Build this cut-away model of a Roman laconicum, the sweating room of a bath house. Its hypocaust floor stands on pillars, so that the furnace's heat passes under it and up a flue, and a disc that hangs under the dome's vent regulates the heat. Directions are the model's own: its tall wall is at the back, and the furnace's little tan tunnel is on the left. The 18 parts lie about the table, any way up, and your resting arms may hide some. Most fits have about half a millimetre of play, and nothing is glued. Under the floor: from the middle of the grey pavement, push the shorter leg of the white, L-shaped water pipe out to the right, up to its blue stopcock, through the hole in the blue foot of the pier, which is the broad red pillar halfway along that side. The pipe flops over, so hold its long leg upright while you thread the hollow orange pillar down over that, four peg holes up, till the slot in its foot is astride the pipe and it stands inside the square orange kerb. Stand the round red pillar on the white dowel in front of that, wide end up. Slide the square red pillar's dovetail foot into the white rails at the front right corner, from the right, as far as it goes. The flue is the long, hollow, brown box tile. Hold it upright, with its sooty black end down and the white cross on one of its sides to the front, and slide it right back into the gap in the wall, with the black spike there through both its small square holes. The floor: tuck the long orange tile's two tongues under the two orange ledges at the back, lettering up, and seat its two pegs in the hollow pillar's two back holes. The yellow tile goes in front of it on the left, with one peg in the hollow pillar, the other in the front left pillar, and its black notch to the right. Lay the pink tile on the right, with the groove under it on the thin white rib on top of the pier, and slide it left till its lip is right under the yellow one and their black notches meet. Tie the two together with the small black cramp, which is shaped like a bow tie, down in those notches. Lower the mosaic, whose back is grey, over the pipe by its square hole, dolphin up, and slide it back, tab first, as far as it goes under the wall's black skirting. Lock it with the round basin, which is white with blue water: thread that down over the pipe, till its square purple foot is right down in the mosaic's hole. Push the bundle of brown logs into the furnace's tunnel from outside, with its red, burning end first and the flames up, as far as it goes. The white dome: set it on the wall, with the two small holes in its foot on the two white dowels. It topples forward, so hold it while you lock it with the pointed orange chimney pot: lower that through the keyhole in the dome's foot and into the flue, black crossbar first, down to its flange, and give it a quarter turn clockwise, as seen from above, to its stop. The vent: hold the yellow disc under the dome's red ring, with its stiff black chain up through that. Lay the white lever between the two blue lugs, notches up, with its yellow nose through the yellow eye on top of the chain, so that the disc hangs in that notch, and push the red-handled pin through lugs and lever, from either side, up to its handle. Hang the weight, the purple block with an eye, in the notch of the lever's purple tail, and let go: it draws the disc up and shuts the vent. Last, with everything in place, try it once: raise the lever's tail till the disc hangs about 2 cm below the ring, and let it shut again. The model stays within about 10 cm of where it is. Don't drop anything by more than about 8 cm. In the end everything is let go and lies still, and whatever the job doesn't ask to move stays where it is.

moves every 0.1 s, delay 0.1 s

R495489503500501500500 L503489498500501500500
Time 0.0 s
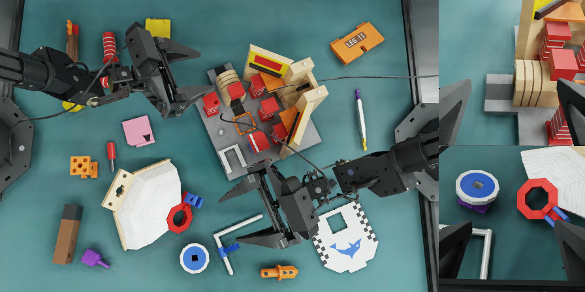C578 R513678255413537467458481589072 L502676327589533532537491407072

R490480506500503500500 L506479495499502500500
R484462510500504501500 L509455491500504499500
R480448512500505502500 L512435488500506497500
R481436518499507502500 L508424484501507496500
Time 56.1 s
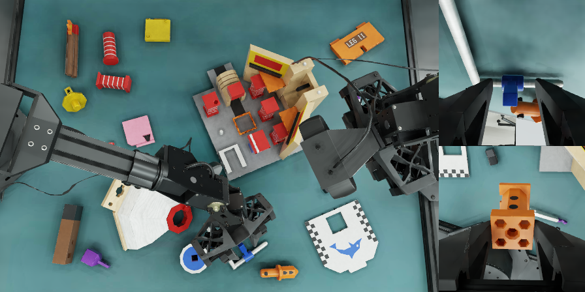C578 R561641281501600500460500592033 L522694242527587459582502557035

L501488493
L501488494
L502489495
L501489495
L501489495499500498466
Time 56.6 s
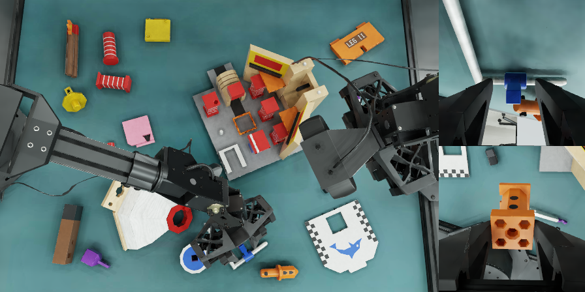C578 R561641281501600500460500592033 L522694241527587459582502557035

L501489494499500498466
L501489495499500498481
L501489496499500499492
L500489496499500499492
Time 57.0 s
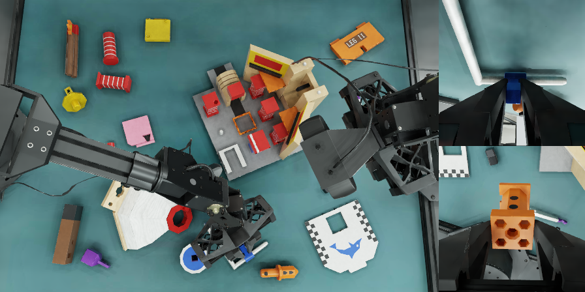C578 R561641281501600500460500592033 L522694241527587459582501557009

L501489496499500499492
L501479496
L501471496
L504461497499503494492
L506452497500507489492
L511453499502513480492
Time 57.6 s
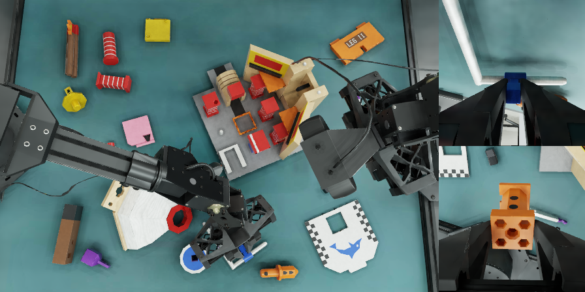C578 R561641281501600500460500592033 L522690241527587459584499554009

L515457501503518472492
L515461507506519468492
L514464512509517467492
L515462518513515466492
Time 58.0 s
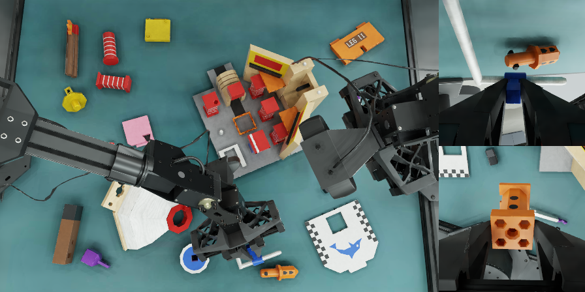C578 R561641281501600500460500592033 L527681241544578456590465528009

L513460521515514466492
L511460525519512467492
L509462528522510468492
L506465533525508470492
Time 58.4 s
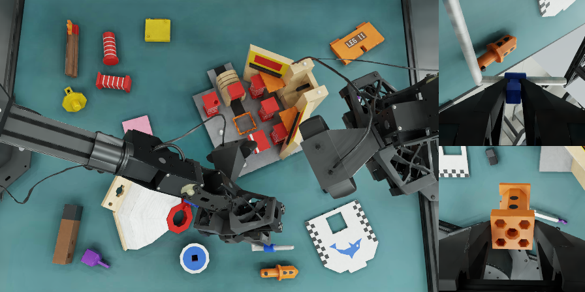C578 R561641281501600500460500592033 L531673249564567462572430497009

L504467538528507472492
L500469542531504475492
L497472544533502478492
L493476547536502482492
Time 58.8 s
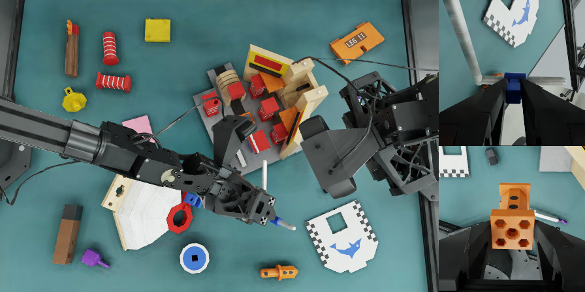C578 R561641281501600500460500592033 L531667262579557479547421462009

L490479549539502485492
L485484551539499491492
L482486551538497494492
L477492551535496499492
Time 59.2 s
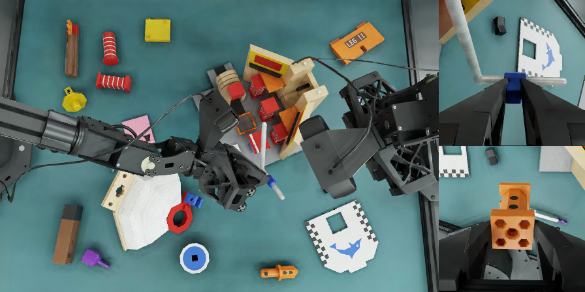C578 R561641281501600500460500592033 L527665278585552503535446424009

L475496549535496502492
L473502546533496505492
L471506542531497508492
L476510532522497507492
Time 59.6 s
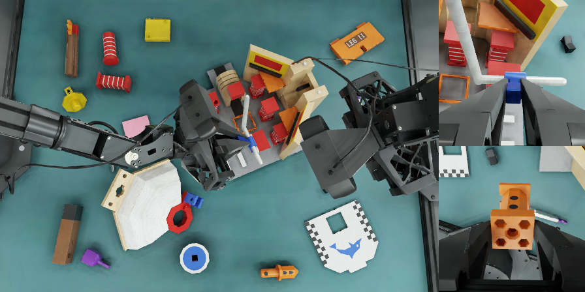C578 R561641281501600500460500592033 L518668293581552526539486409009

L482513524514497505492
L490515514508498502492
L494520508505500502492
L497524505
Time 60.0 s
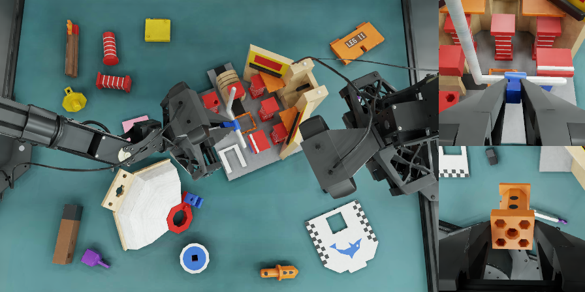C578 R561641281501600500460500592033 L514674298579552534541498409009

L498525504
L498523504
L498522504
L498514505
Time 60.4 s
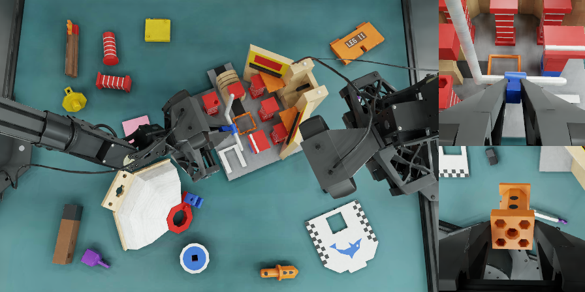C578 R561641281501600500460500592033 L514682299578552534541499409009

L498505505
L498501504
L498500503
L498500503
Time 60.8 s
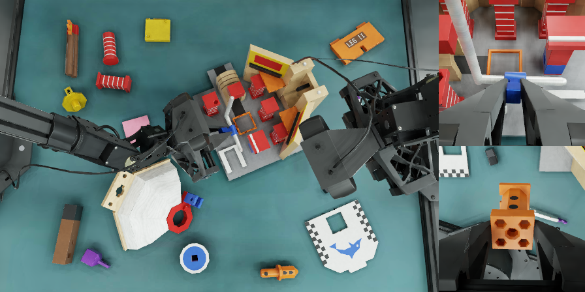C578 R561641281501600500460500592033 L514684299578552534540500408009

L498500503
L498500503
L498500504
L498500503
L498500503
L498499503
L498500503
L498498503
L498499503
L498499503
L498498503
L498499504
L498499503
L500498503
L500498502
hold
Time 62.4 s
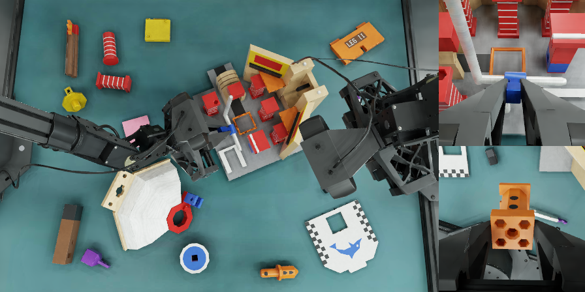C578 R561641281501600500460500592033 L513684300578552535541500409009

hold
L500498501
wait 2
L503504505501499497492
L505511508502499495492
L507516511501501496492
L507516511501502498492
L506514509500503499492
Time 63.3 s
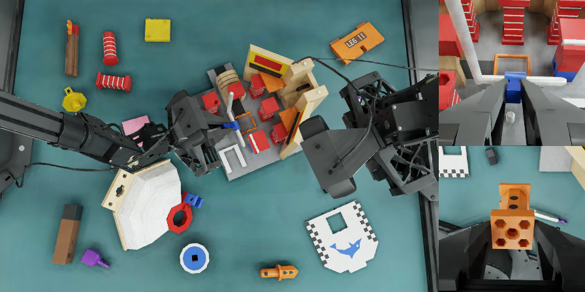C578 R561641281501600500460500592033 L516687303581547535541498409009

L507508507501501500492
L508506504
L509504507
L510502508
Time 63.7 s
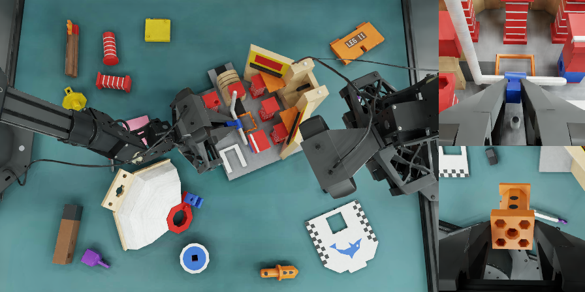C578 R561641281501600500460500592033 L517689304582547534539498408009

L507502507501498500492
L508501507501497500492
L509500507501496500492
L508499507500497499492
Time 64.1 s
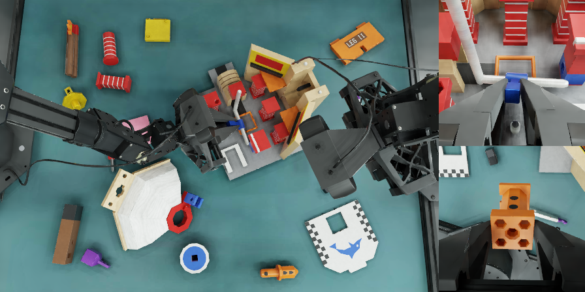C578 R561641281501600500460500592033 L519690304581547535540500409009

L506500505
L506499505
L505500504
L505500505
L505500505
L505500505
L505499504
L505500505
L508499505
L511498505
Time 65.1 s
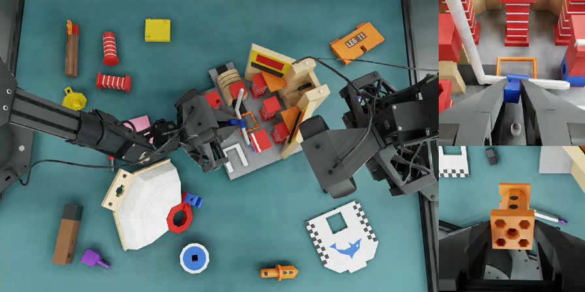C578 R561641281501600500460500592033 L519690304580547536541500409009

L512498505
L513496506499497499492
L511497503
L509497501
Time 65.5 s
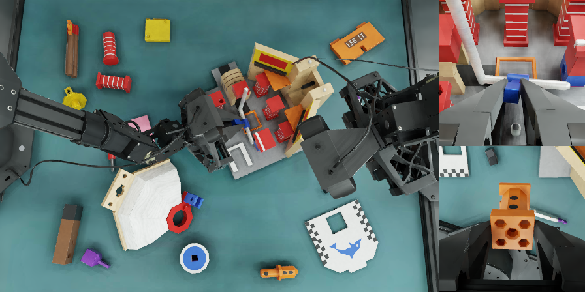C578 R561641281501600500460500592033 L521690305580548537542500409009

L508497499
L508497497
L509497495
L510497492
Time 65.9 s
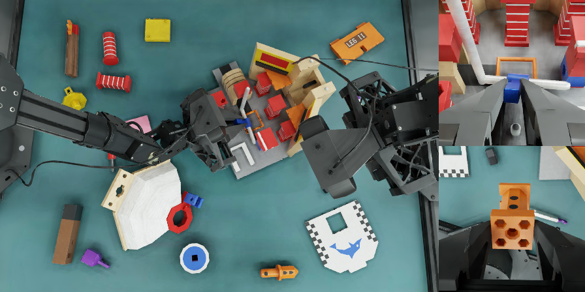C578 R561641281501600500460500592033 L522690305579548538544500410009

L509497491
L509497489
L509497487
L511496485
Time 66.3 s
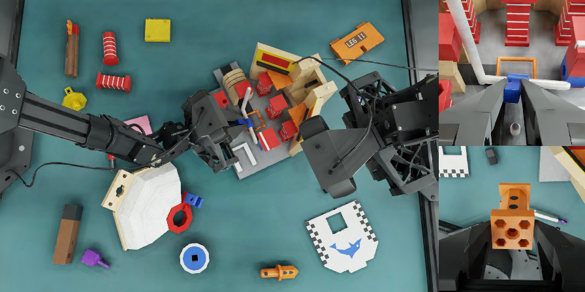C578 R561641281501600500460500592033 L523690305578548540545499411009

L511498483
L511497481500503499492
L510497480499503499492
L500500500500500500492
